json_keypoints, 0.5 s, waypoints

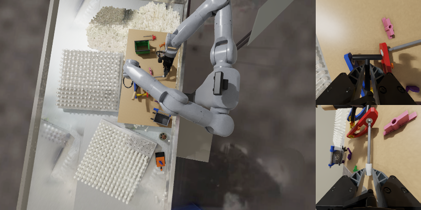R 313 -117 115, 12 73 -68, 13 -69 -72, 15. L 495 -53 123, -4 1 -100, -99 9 4, 12. Camera 334 175 1167, 1 -7 -100, -99 -10 0
{"right": {"points": [298.2, -204.7, 196.1, 310.5, -105.4, 127.6, 315.1, -129.4, 102.5]}, "left": {"points": [499.7, -54.0, 243.2, 478.7, -51.1, 124.0, 510.3, -54.0, 122.6]}}

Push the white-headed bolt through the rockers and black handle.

{"right": {"points": [298.1, -204.5, 196.2, 311.5, -110.4, 122.3, 314.1, -124.2, 108.0]}, "left": {"points": [493.6, -53.4, 243.0, 479.0, -55.0, 123.5, 498.7, -51.8, 122.7]}}
